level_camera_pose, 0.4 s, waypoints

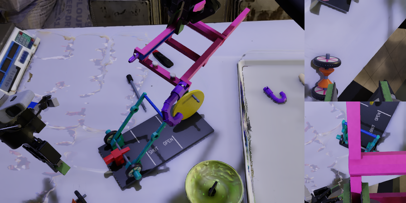R 13 395 515, -29 96 4, 79 26 -56, 12. L -292 679 353, 54 79 -29, 65 -61 -46, 50. Camera 846, -7 78 63, 100 9 0
R503599379471596504579526444012 L427670338554579471565439454050

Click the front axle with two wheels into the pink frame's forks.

R504595380467594501579529446000 L422691330526593473563462432050
